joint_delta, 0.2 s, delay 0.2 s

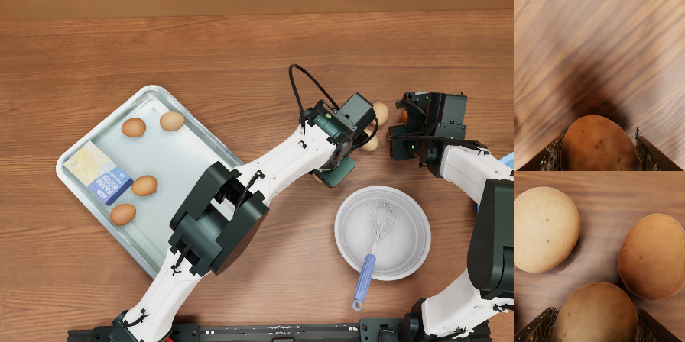R joints -7 104 52 -6 -8 -12, 409 -281 28, 54 7 -84, 12 -99 0, 45. L joints -47 136 109 -54 2 0, 338 -112 23, 9 -14 -99, -73 -68 3, 43. Camera 27 33 898, 34 0 -94, -3 -100 -1

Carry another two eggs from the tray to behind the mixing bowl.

R502500485511492495496 L502501504499483498496
